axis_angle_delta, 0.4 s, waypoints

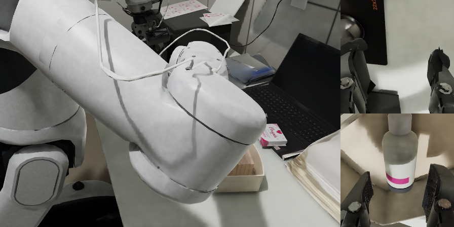R 283 -199 58, -4 -3 -100, 64 -77 0, 55. L 307 193 180, 13 -2 -99, -99 2 -13, 59. Camera 58 -647 551, 30 76 -58, 93 -36 0

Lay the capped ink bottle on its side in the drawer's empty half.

right position: 0.5 0.2 7.6; rotation: 0.25 -0.97 0.05 0.7; gripper: 5.6
left position: 0.0 0.0 0.0; rotation: 0.29 0.85 0.45 0.1; gripper: 6.0
